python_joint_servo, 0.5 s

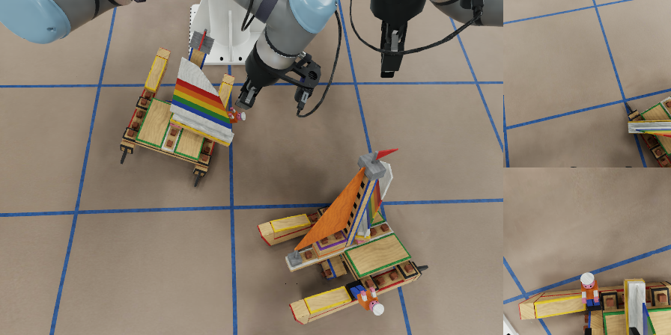R joints 29 -20 80 -130 110 -8, 403 24 209, -15 -30 -94, 93 -37 -3, 37. L joints -50 -138 -123 -32 -109 -122, 459 276 379, 7 29 -96, 97 -25 0, 46. Camera 851 -9 816, -41 6 -91, 5 100 5
right.servo_j([0.508, -0.350, 1.400, -2.261, 1.927, -0.132])
right.gripper.move(0.037)
left.servo_j([-0.874, -2.413, -2.152, -0.554, -1.898, -2.130])
left.gripper.move(0.046)

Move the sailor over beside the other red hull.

right.servo_j([0.398, -0.297, 1.157, -2.267, 1.783, -0.186])
right.gripper.move(0.036)
